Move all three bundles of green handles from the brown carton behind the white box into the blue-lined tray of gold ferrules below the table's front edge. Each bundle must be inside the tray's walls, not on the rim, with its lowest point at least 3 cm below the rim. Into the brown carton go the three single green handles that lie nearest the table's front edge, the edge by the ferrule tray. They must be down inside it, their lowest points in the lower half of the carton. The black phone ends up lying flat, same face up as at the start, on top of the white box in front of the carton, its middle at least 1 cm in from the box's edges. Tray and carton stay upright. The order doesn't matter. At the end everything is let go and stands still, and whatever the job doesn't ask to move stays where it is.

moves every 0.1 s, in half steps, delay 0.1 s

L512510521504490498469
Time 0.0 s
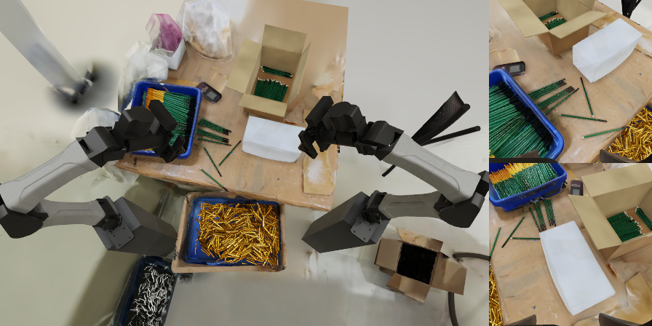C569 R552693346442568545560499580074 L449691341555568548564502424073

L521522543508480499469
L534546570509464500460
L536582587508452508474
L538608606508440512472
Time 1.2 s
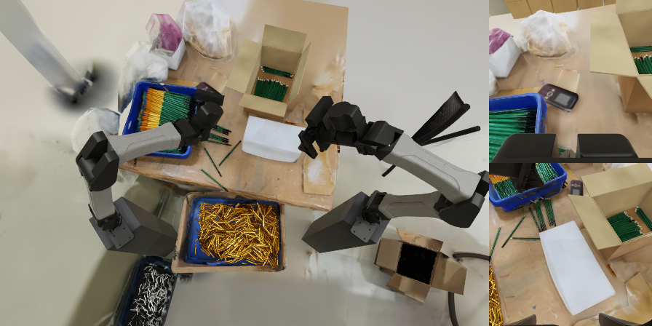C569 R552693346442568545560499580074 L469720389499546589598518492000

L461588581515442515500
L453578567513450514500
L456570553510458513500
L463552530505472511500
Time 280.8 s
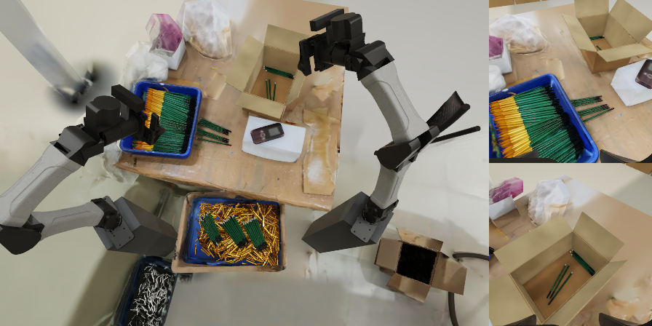C569 R554669404460560569586500551074 L432684354546556568583500444074

hold
hold
hold
hold
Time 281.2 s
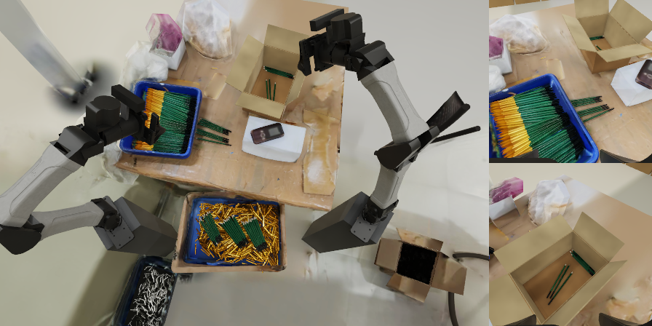C569 R554669404460560569586500551074 L432684354547556568583500444074

hold
hold
hold
hold
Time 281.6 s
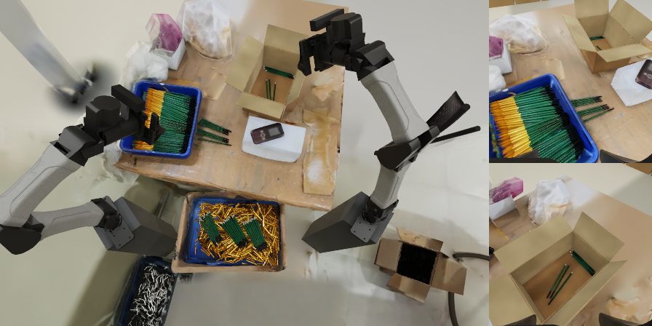C569 R554669404460560569586500551074 L432684354547556568583500444074

done
